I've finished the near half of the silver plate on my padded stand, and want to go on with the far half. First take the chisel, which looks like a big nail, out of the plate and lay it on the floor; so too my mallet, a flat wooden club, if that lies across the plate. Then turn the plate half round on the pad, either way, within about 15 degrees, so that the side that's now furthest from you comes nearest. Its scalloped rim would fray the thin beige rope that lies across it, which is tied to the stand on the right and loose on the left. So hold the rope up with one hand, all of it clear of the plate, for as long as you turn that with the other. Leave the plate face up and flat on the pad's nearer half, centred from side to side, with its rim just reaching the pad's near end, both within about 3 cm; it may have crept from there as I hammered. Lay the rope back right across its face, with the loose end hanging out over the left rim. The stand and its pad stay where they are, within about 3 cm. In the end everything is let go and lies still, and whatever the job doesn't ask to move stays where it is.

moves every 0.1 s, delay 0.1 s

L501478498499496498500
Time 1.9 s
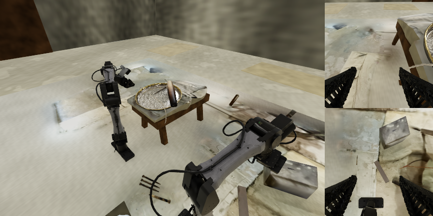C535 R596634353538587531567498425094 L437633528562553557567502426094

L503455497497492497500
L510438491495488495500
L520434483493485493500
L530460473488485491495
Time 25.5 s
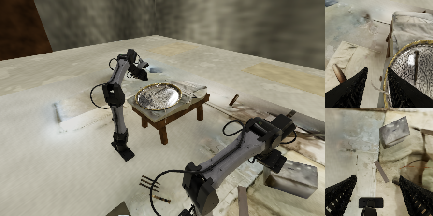C535 R596634353538587531567498425094 L469623517546575547576493435045

L525475468509502500500
L524473470510502500500
L521474472510501499500
L511475480510499499500
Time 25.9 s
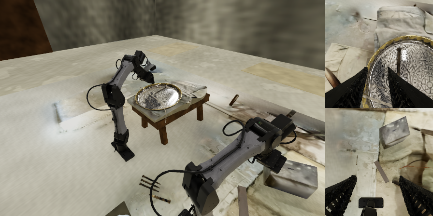C535 R596634353538587531567498425094 L481623508549577541570493429045

L507474484511498498495
L505473487511498498495
L506473486511498497500
L504471488512498496500
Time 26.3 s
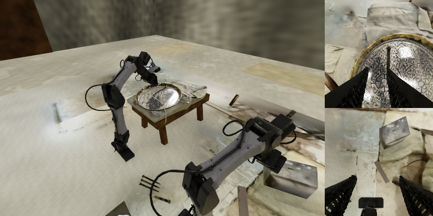C535 R596634353538587531567498425094 L486624503549578539567494426041

L501471490512498496500
L500469492512497495500
L500469494512497495500
L500469494512498495500
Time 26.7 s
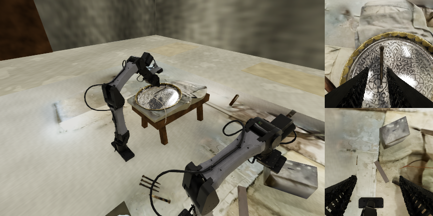C535 R596634353538587531567498425094 L489625500550579537566493425041

L500469495512498495500
L499469496513498495500
L497469497513497495500
L495469499512496495500
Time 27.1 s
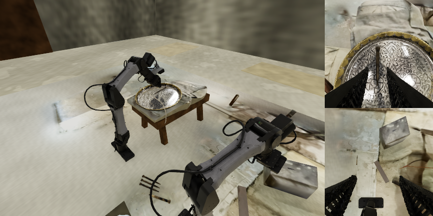C535 R596634353538587531567498425094 L491625499550579536565494424041

L494468500512496494500
L493468500512496494500
L494468500512497494500
L493468500512497494500
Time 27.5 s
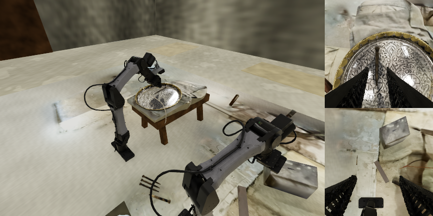C535 R596634353538587531567498425094 L491625499549579537566494425041

L495470500512497494500
L497475501510498495500
L500485502506499497500
L501495504
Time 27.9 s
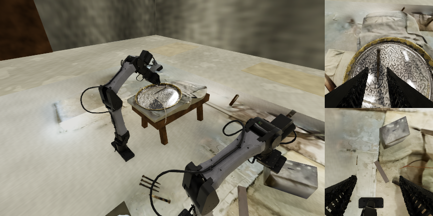C535 R596634353538587531567498425094 L489617498552572546567499426041

L502500504
L502502503
L502502502
L502503502
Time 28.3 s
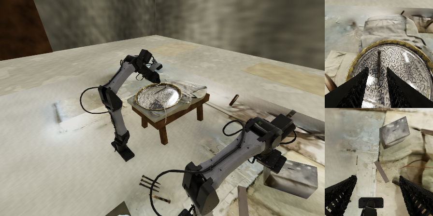C535 R596634353538587531567498425094 L490616498553571547567499426041

L501504502
L501505502
L501504501
L500503500
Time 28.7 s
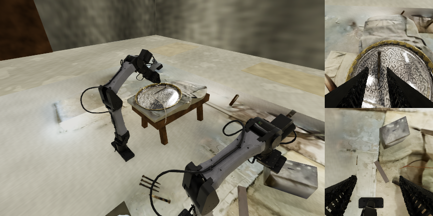C535 R596634353538587531567498425094 L490617499552571547567499426041

L500502499
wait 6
L502514502
L506527504
L505525503
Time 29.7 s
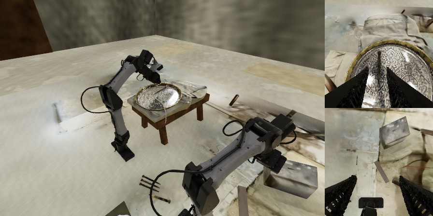C535 R596634353538587531567498425094 L491622499551574544567498426041

L507517504503500498500
L507507504506500496500
L506508503506500496500
L505508503505499496500
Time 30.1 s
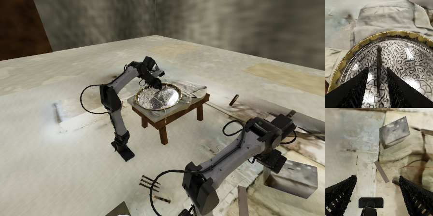C535 R596634353538587531567498425094 L492631500550575543567498426041

L504505503505499496500
L503502502505499496500
L502500501504499497500
L501500500503499497500
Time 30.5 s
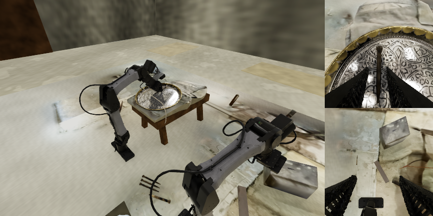C535 R596634353538587531567498425094 L493634501551574545567499426041

L501503500502500498500
L500506499
L500506498
L500508498
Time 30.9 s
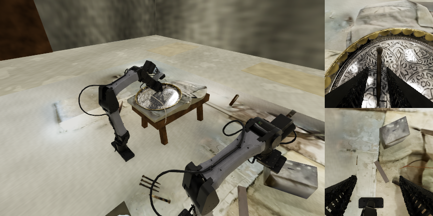C535 R596634353538587531567498425094 L494634502552572546567499426041

L500510499
L500510498499500501460
L499510498499500501460
L499510496498500501482
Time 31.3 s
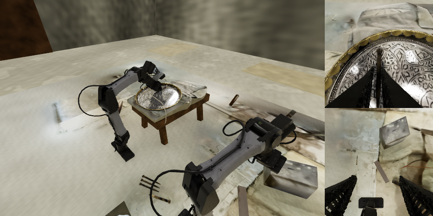C535 R596634353538587531567498425094 L494634503552570548568500426011

L499510496498500501490
L499510496498500501490
L499510496497500501490
L499510496497500502490
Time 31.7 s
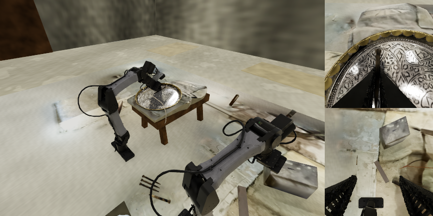C535 R596634353538587531567498425094 L494634503553569549568500426011

L499510496497500502490
L499510496497500502490
L499510496497500502490
L499510496496500502490
